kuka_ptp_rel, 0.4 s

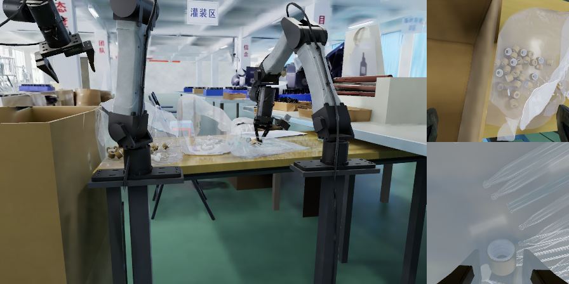R joints 9 119 83 -55 -8 114, 368 -167 19, -4 14 -99, -97 25 8, 36. L joints 63 82 88 -88 35 46, 201 430 256, 56 -17 -81, 16 -94 30, 97. Camera -692 178 220, 97 -15 -19, -15 -99 0

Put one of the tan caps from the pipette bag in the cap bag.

R: PTP_REL {A1 0.06, A2 -0.05, A3 -0.04, A4 -0.03, A5 -0.04, A6 0.13}
R: GRIP(11.1)
L: GRIP(98.2)
